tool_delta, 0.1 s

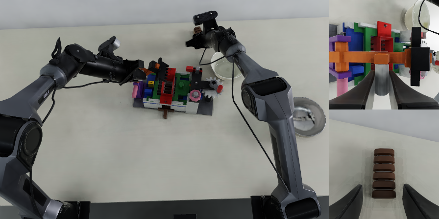R 126 795 643, -17 75 64, 96 0 27, 47. L -91 668 401, 65 73 22, 75 -65 -9, 15. Camera 830, -2 92 40, 100 2 0

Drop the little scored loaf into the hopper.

R498501509500499501499 L500500500500500500485
